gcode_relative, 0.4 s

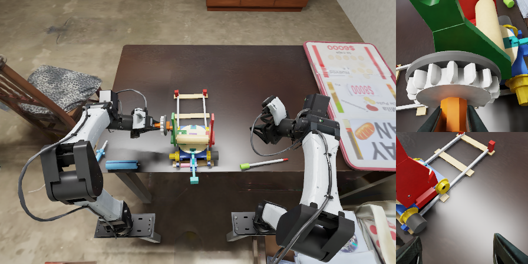R 288 -228 245, 55 56 -62, 71 -71 -1, 59. L 332 141 170, 20 -85 -49, -94 -1 -35, 20. Camera -98 -2 843, 51 -2 -86, -2 -100 2

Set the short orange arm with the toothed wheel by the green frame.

T1 G91 G1 X0.0 Y0.0 Z0.0 A0.0 B0.0 C0.0 S60.3
T2 G91 G1 X4.2 Y3.3 Z0.7 A0.2 B-0.1 C-1.8 S0.0
